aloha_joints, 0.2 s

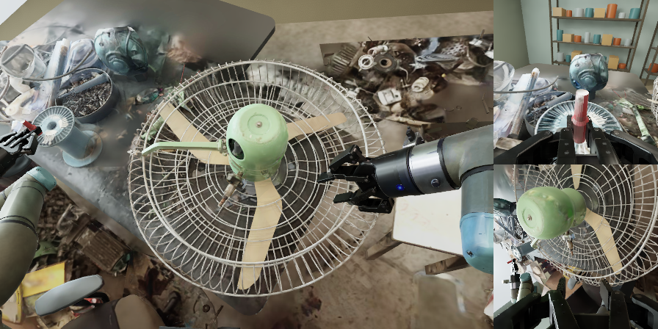R joints 75 -112 105 -73 -46 197, 366 -74 398, 6 70 -71, -57 -56 -60, 50. L joints 134 -49 88 -181 -142 211, 612 785 216, 89 -24 -38, -25 -97 2, 17. Camera 153 3 1021, 39 13 -91, 5 -99 -13
[2.335, -0.861, 1.528, -3.152, -2.482, 3.691, 0.20, 1.303, -1.960, 1.837, -1.270, -0.800, 3.446, 0.57]

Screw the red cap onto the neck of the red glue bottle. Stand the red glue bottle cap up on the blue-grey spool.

[2.336, -0.854, 1.526, -3.155, -2.483, 3.691, 0.00, 1.303, -1.960, 1.837, -1.270, -0.800, 3.446, 0.57]
